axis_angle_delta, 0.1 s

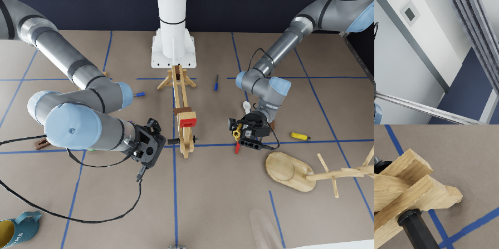R 630 -64 171, -19 36 -91, 81 -47 -36, 34. L 654 180 298, 46 -68 57, 49 73 47, 20. Camera 807 5 703, -41 7 -91, 6 100 5

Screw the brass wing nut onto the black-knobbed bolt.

right position: 0.0 0.0 0.0; gripper: 3.4
left position: -1.6 -4.8 -6.9; rotation: 0.88 -0.30 -0.37 23.1; gripper: 0.0
